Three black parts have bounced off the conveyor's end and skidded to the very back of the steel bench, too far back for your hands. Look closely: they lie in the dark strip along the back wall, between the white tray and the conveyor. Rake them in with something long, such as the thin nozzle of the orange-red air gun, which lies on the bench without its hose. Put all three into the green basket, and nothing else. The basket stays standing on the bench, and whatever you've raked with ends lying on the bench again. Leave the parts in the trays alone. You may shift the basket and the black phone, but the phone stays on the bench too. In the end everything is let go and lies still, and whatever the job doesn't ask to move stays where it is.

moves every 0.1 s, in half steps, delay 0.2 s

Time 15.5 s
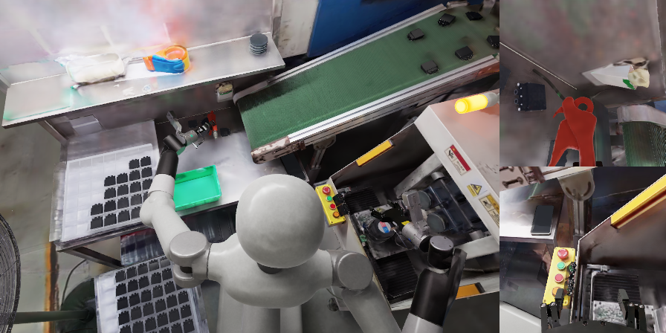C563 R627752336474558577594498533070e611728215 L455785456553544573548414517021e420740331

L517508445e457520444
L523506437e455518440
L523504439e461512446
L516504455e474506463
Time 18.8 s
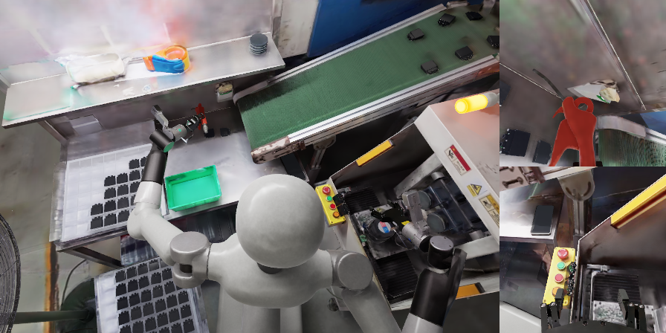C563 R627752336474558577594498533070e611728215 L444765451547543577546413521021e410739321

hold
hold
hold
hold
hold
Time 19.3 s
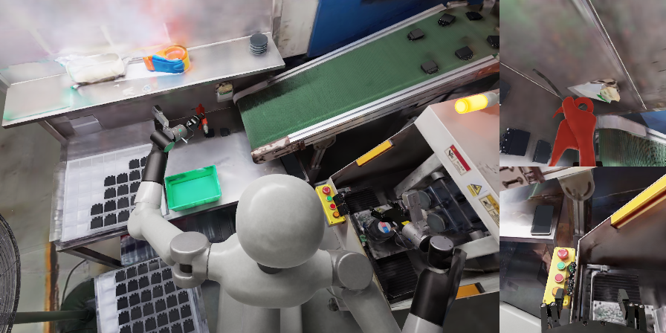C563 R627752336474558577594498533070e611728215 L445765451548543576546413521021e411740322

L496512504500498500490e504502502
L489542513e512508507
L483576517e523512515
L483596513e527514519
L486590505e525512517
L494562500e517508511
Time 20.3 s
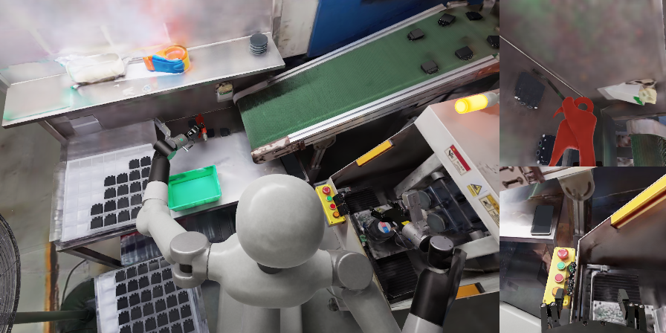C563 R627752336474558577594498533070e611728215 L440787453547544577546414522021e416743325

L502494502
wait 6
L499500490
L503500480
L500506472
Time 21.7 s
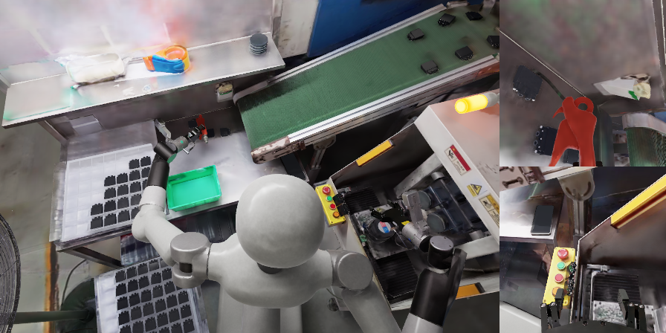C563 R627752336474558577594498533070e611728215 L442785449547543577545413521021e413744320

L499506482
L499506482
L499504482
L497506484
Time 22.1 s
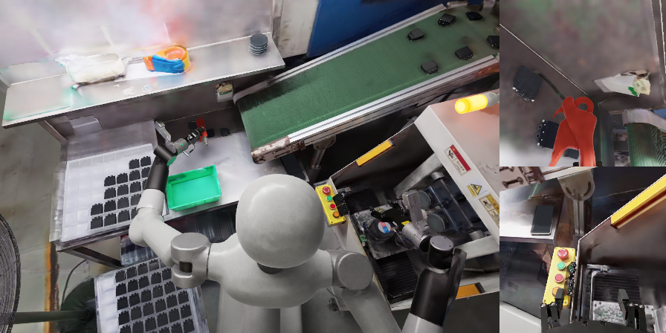C563 R627752336474558577594498533070e611728215 L442785446547543577545413521021e411745317

L497506486
L497506486
L499504488
L497504488
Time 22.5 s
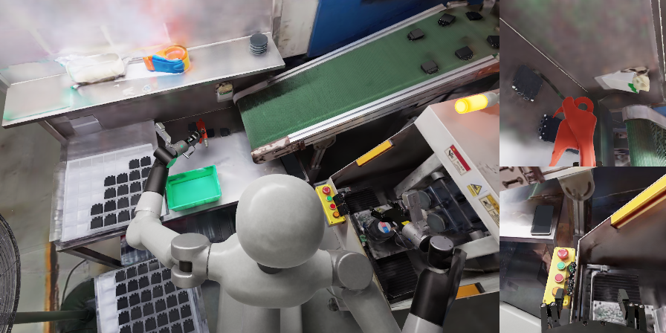C563 R627752336474558577594498533070e611728215 L442785443547543577545413521021e409745315

L497504490
L497504490
L499504490
L497504490
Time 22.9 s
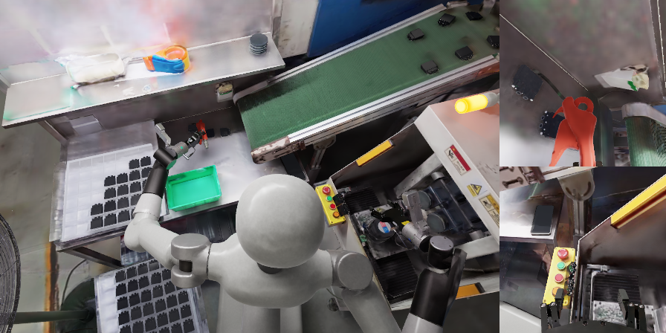C563 R627752336474558577594498533070e611728215 L443785441547543577545413521021e408745313

L497506490
L497506490
L497506488
L497504490
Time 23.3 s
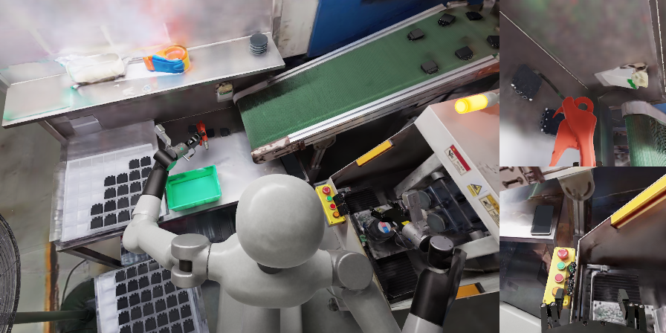C563 R627752336474558577594498533070e611728215 L443785440547543577545413521021e407745311

L497504490
L498504492
L496504496
L496504498
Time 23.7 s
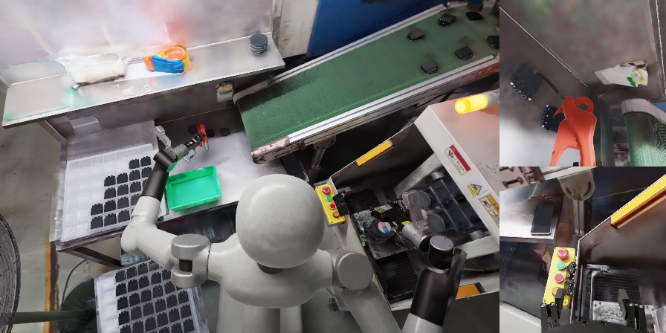C563 R627752336474558577594498533070e611728215 L443785438547543577545413521021e406745310

L496504498
L496504498
L496504498
L498504498
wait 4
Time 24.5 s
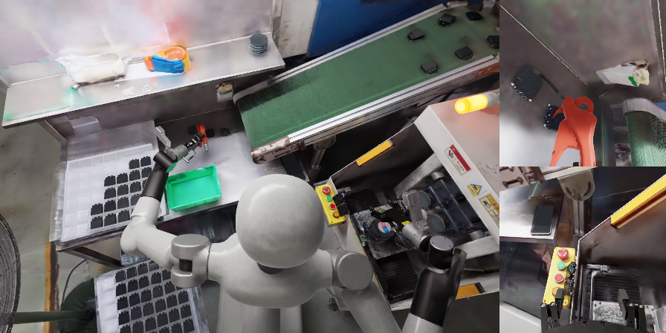C563 R627752336474558577594498533070e611728215 L443785438547543577545413521021e406745309

L495500488
L491502478500500502490
L488502473
L490500472
L493496474
L493494476
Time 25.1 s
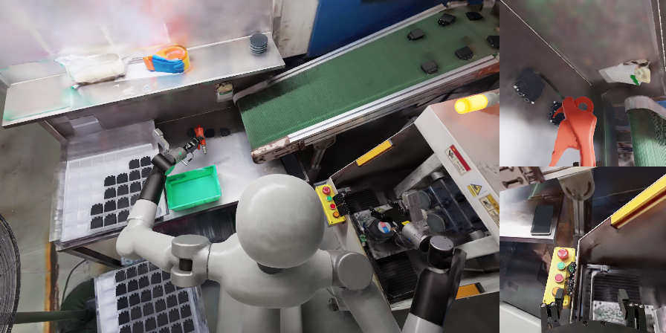C563 R627752336474558577594498533070e611728215 L441786434546544577546414521021e403744306

L509468479500506508490
L523446483501510518490
L541438478503514526490
L549448471504518532490e490484495
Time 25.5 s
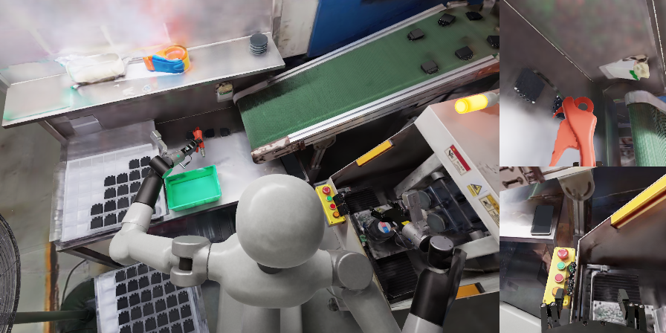C563 R627752336474558577594498533070e611728215 L441783429546547575550416521021e400741302

L554456467502520534490e494486498
L556456467504518532490
L554456467504518534490
L554458467504520536490
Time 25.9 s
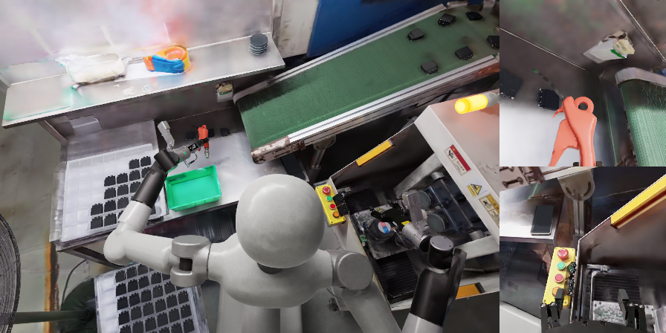C563 R627752336474558577594498533070e611728215 L450774423543556571570430513021e398737302

L556454469504520534490
L556454469504518534490
L551460473504516528490
L547466477503516522490
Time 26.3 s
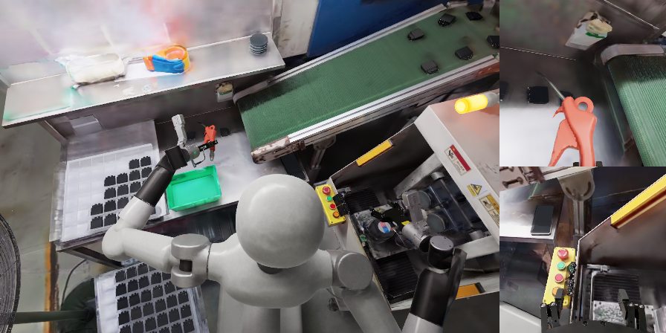C563 R627752336474558577594498533070e611728215 L459766416535566567587451503021e397734304

L527480488501508512490
L516490497
L506498500
L504498500
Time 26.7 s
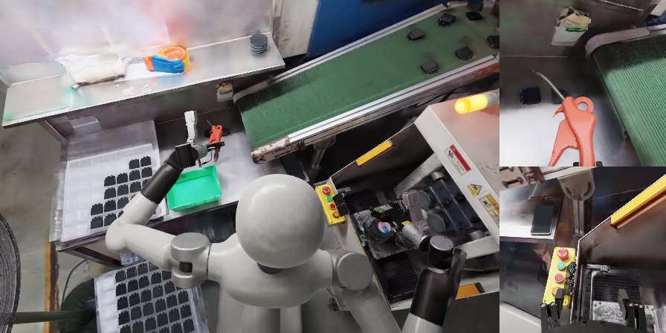C563 R627752336474558577594498533070e611728215 L465761413531570565593463496021e399733309

L504498500
L504498500
L504500500
hold
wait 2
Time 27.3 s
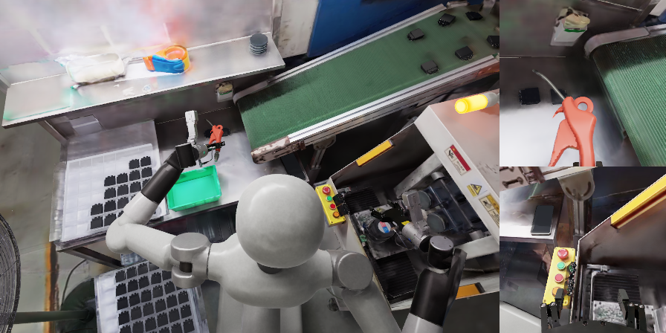C563 R627752336474558577594498533070e611728215 L466761413531570565593462496021e399734309

hold
L506514498500502502490e502502500
L518554491499504512490e508512506
L535600480495506522490e519524515
L556632465494512528490e529532522
L570638454496516532490e533536524
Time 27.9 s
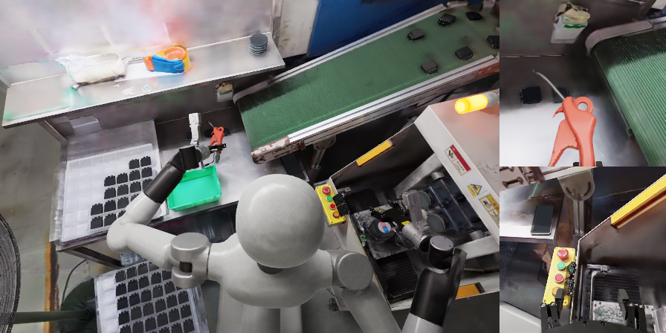C563 R627752336474558577594498533070e611728215 L467768412527572564595469495021e400735310

L575630446498520532490e537536526
L577608444502522528490e535534522
L563578450505520522490e529526516
L544546466503514514490e519516511
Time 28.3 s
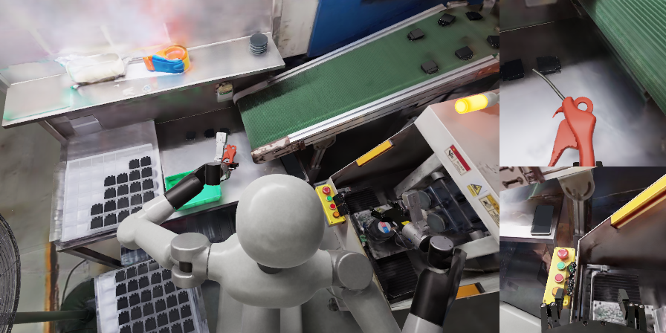C563 R627752336474558577594498533070e611728215 L480794404517577561598491484021e406742314

L517520483500504506490e508508506
L504504498
hold
hold
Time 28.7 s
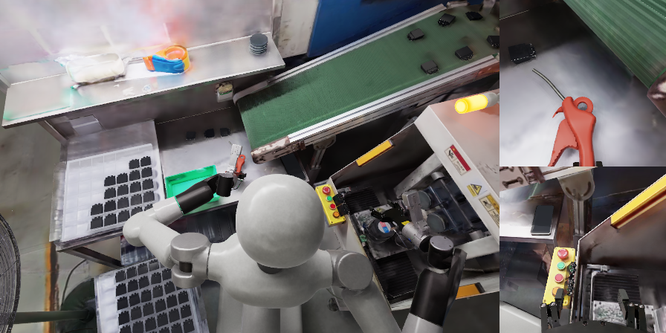C563 R627752336474558577594498533070e611728215 L487802398515578561597500476021e410745317

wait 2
L498508498
L498516496
L498524494
L496526494
L498524494
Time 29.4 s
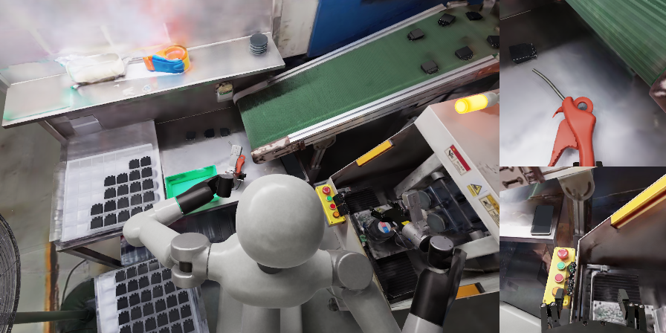C563 R627752336474558577594498533070e611728215 L487804398515577562597500477021e410745316

L498524492
L500516494498502498516
L500508496498502498516
L496502500500500500514
